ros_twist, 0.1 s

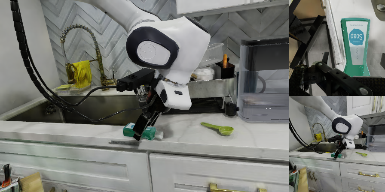R 453 -73 21, -22 46 -86, 91 42 0, 87. Camera 188 -498 306, 52 79 -32, 81 -58 -11

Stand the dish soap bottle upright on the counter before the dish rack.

twist: {linear: {x: 0.000, y: 0.000, z: 0.000}, angular: {x: -0.03, y: -0.02, z: 0.06}}
gripper: {position: 0.047}
